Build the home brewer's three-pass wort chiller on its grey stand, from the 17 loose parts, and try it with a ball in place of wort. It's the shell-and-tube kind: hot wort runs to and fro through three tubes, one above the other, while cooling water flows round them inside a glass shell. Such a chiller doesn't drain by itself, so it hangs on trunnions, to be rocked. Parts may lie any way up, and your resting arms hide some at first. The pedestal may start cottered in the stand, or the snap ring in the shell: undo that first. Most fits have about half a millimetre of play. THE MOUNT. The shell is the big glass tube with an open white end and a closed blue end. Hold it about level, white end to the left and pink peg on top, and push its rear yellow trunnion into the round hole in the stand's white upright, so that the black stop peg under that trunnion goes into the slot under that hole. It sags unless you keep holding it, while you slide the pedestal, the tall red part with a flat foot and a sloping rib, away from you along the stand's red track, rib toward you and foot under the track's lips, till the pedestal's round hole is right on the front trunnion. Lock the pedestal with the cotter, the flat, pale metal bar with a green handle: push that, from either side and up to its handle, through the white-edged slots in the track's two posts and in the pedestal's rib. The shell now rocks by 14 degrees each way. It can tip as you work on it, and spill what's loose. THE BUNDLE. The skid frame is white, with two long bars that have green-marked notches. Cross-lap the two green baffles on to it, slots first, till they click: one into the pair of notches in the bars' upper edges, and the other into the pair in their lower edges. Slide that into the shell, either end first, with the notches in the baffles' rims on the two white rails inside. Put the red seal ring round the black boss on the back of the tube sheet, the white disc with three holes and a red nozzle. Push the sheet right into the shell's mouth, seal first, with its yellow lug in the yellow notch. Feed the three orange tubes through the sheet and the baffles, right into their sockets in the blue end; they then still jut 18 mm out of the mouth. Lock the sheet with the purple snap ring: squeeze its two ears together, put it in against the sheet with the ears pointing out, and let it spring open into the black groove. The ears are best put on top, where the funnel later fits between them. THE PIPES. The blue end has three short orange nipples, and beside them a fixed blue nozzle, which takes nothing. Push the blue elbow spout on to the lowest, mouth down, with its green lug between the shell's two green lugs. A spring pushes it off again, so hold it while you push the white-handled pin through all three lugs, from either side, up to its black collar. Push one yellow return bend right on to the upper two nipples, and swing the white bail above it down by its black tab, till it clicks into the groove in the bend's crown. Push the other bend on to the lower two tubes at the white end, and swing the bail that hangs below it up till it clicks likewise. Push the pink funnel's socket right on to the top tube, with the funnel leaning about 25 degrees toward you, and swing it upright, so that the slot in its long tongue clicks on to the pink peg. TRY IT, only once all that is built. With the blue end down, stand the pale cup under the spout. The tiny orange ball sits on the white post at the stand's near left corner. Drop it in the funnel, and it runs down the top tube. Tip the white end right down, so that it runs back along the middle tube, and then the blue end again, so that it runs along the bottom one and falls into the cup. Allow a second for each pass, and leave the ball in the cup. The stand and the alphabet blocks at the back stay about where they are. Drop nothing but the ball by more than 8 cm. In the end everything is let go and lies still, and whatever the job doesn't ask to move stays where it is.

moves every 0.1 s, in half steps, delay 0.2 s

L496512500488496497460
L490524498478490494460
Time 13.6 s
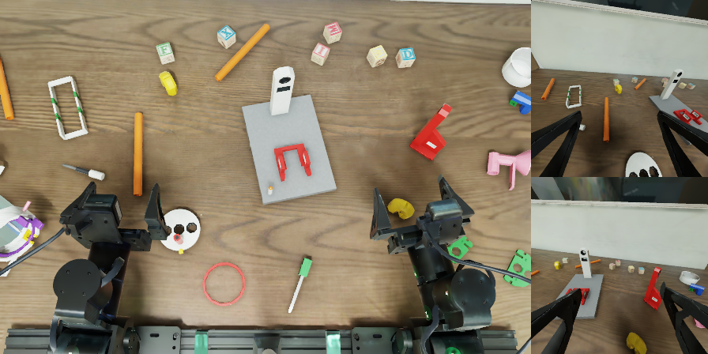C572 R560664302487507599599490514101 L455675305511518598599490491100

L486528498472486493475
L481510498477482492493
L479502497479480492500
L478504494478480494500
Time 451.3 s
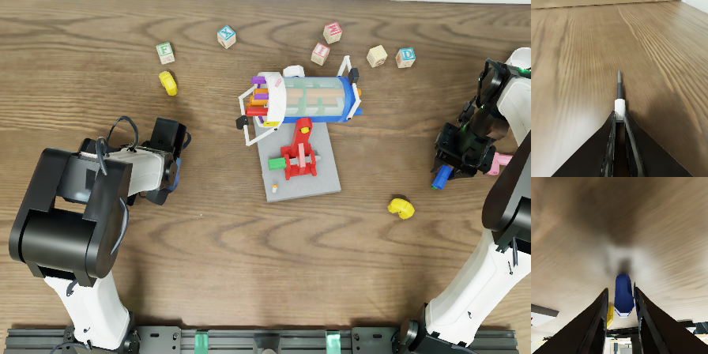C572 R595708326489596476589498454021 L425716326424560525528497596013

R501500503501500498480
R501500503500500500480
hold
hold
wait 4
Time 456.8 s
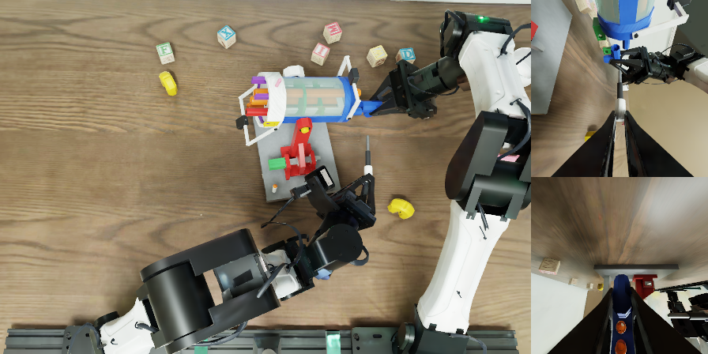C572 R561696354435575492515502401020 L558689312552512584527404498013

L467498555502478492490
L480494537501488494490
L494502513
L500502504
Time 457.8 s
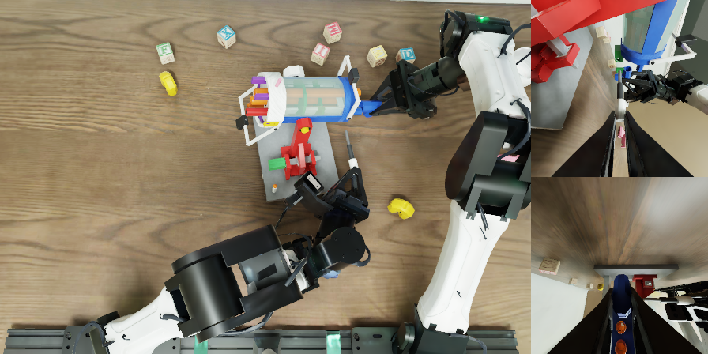C572 R561696354435575492515502401020 L553691319540509591522402500013

hold
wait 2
R493500501
R488498501498498499490
R480498500
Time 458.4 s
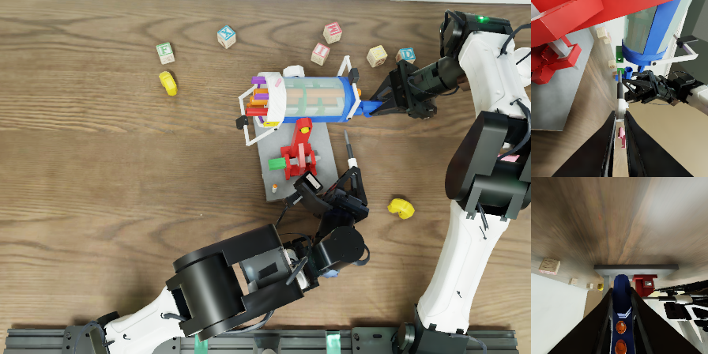C572 R561696354435575492515503401020 L553691319540509591522402500013

R478496500
R478496500
R482494500
R485492499
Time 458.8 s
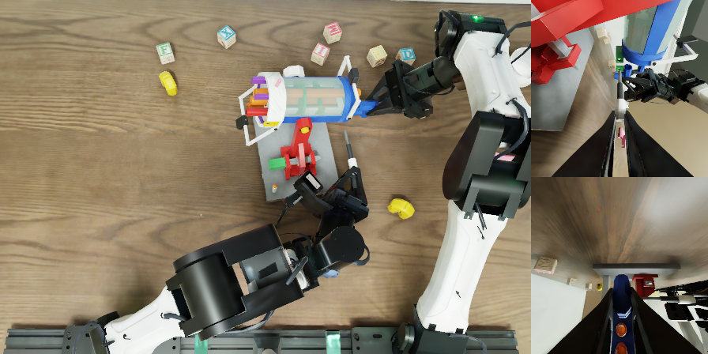C572 R559696354435575491516502401020 L553691319540509591522402500013

R486490498
R487490498
R491486500
R493484501
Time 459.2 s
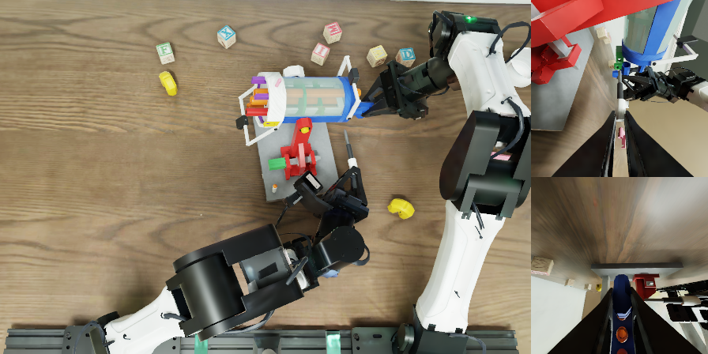C572 R557697353435575490516500401020 L553691319540509591522402500013

R495484502
R495484502
R495482502
R495484502
R497488501
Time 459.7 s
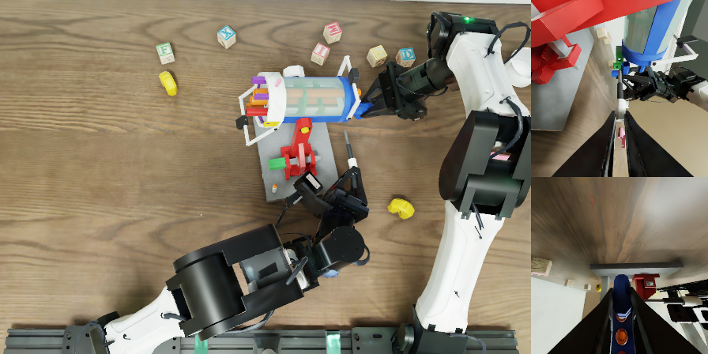C572 R557697353435575490516501401020 L553691319540509591522402500013

R500496500
hold
hold
hold
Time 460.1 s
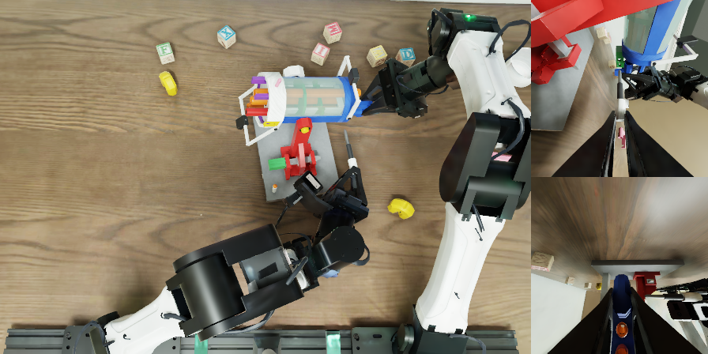C572 R556695354435575491516502401020 L553691319540509591522402500013

R498500499
R494500499
R492498498
R490498498
R489496499498500499490
R489496499
R489496499
R489494499
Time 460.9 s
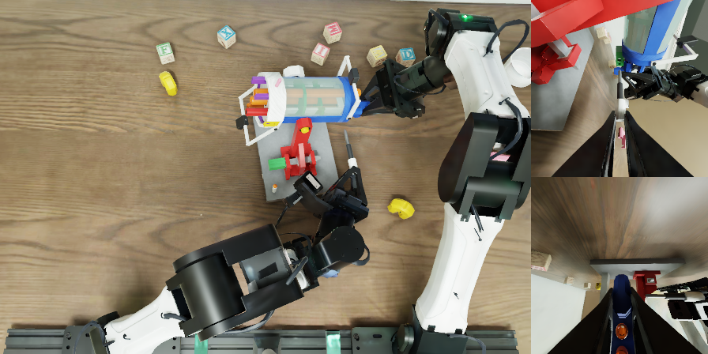C572 R555695353435575490516501401020 L553691319540509591522402500013

R489494499
R492496498
R496498498
hold
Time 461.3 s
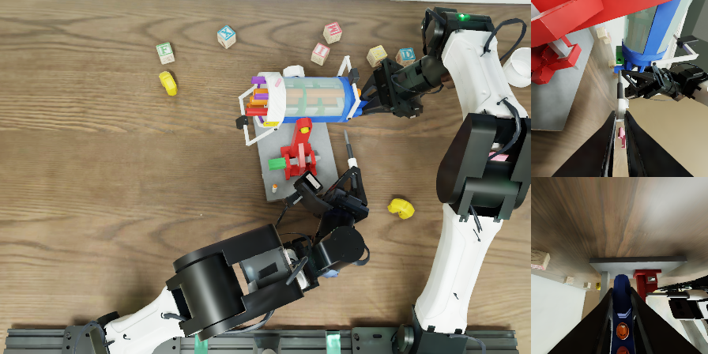C572 R554695353435575490516501401020 L553691319540509591522402500013

hold
R496498498
R493498497
R490496498
R488496497
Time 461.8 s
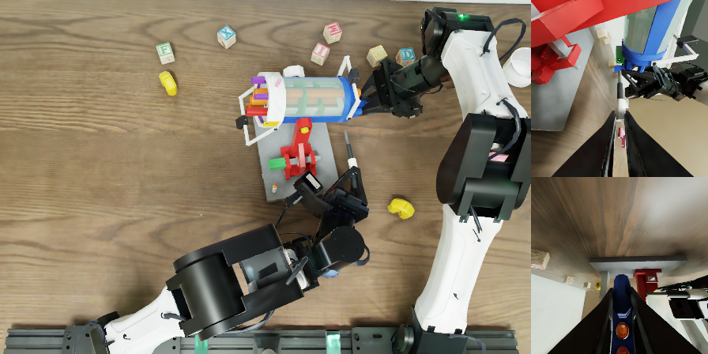C572 R553694353435576490516501401020 L553691319540509591522402500013

R488496497
R490496498501500498490
R490496498
R490496498
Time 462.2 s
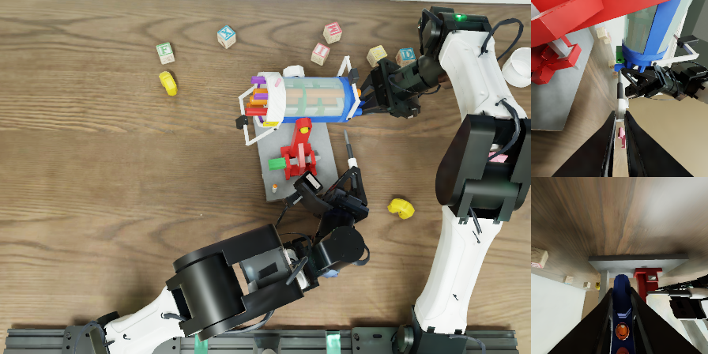C572 R553694353436576491515501401020 L553691319540509591522402500013

R490498498
R490498498
R490498498
R490498498
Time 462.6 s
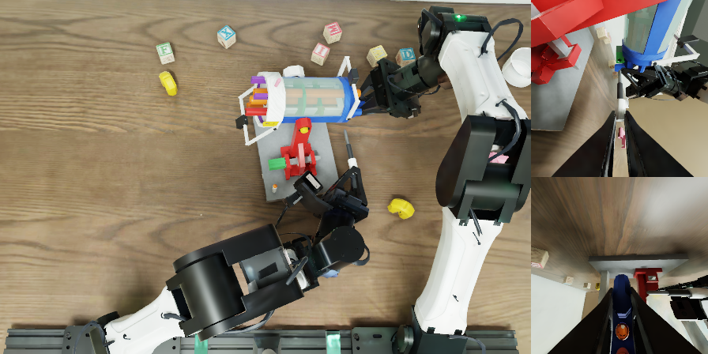C572 R552694353436577491515501401020 L553691319540509591522402500013

R492498498
R494498499
R496498500
R496500500
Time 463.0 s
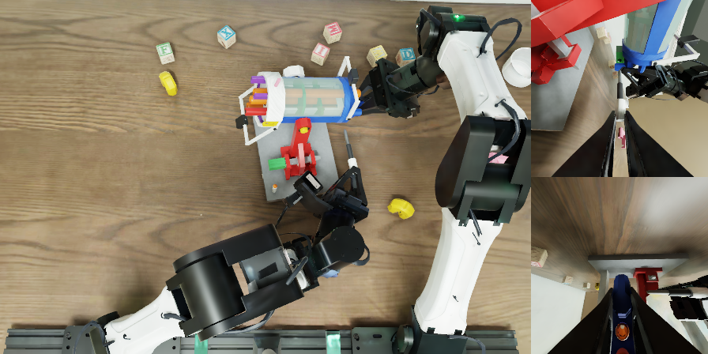C572 R552694353437577491516501401020 L553691320540509591522402500013

R496500500
R496498500
R496498500
R496500500
R496500503
R496498500
R496500500
R497500501 L497500505
R496498500 L497498512
R496498500 L496498518
L498498519
L501498516
L506500512
L509500509500506500490
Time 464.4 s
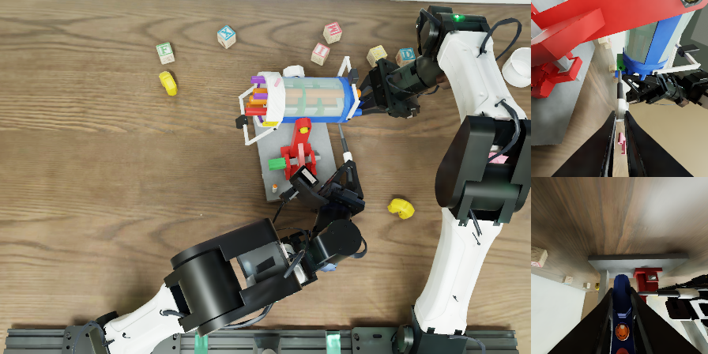C572 R552694353437577491516501401020 L550691323537509593521402501013

L509500509500508500490
L509500504500506500490
L511500501502506501490
L512500497502506501490
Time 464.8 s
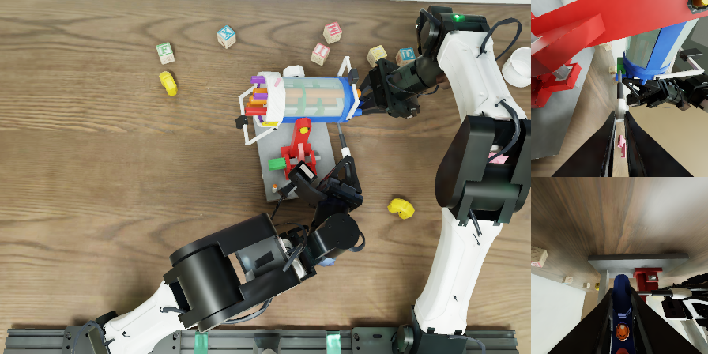C572 R552694353437577491516501401020 L550691325537509593521402501013

L511500496501506503490
L511498496501506503490
L511498496499506502490
L508498497
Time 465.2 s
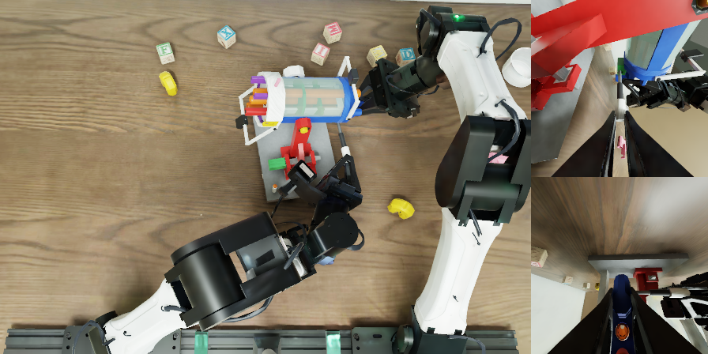C572 R552694353437577491516501401020 L550691325537509592520402501013

L506498496
L504498497
L503496499
L503496499
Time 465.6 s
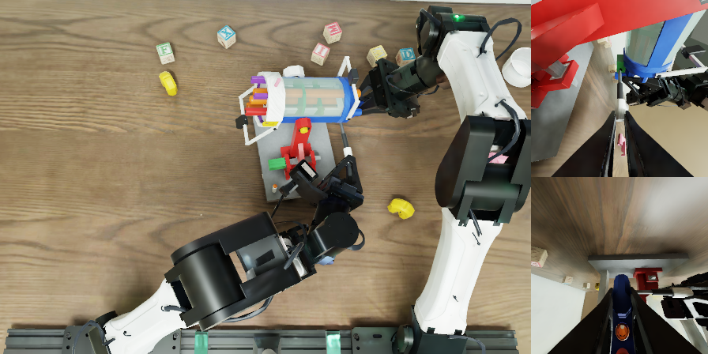C572 R552694353437577491516501401020 L551691325539509592521402501013

L500494500
L500492500
L500494500
L500494500
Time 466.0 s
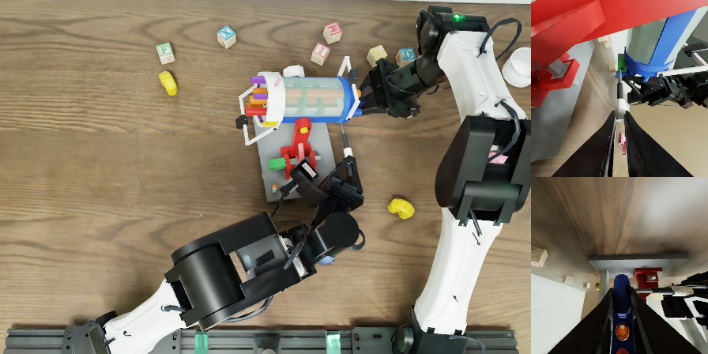C572 R552694353437577491516501401020 L551692325539510591522402501013

L500494500
L500494500
L500492500
L502492501
L502490501
L503488504504500497490
L503488504
L503488504
L503490504
